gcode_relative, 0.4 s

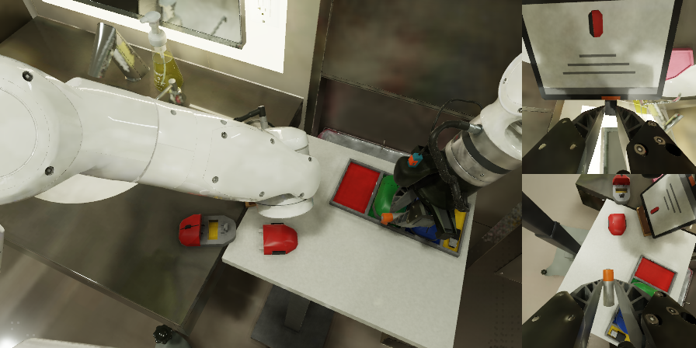R 407 -227 158, -5 34 -94, 99 17 1, 14. L 579 40 122, 73 28 -62, -35 94 1, 17. Camera 85 -56 705, 56 8 -83, 15 -99 0

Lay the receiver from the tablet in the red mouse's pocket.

T1 G91 G1 X0.0 Y0.0 Z0.0 A0.0 B0.0 C0.0 S0.0
T2 G91 G1 X5.9 Y2.3 Z6.9 A-0.1 B-0.2 C0.2 S0.0
